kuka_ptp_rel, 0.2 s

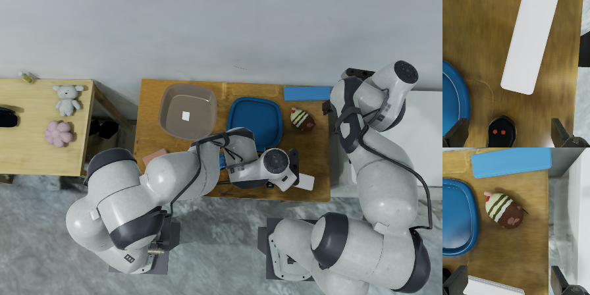R joints -17 -12 -1 -137 9 122 -22, 439 -413 252, 0 14 -99, -3 -99 -14, 88. L joints -33 15 -29 -131 17 148 11, 254 -193 119, 7 -8 -99, -100 -5 -6, 88. Camera 69 -19 1358, 21 0 -98, 4 -100 0

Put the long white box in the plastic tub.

R: PTP_REL {A1 0.00, A2 0.00, A3 0.00, A4 0.00, A5 0.00, A6 0.07, A7 0.00}
R: GRIP(87.8)
L: PTP_REL {A1 -1.18, A2 3.65, A3 0.06, A4 3.79, A5 1.26, A6 -1.50, A7 1.09}
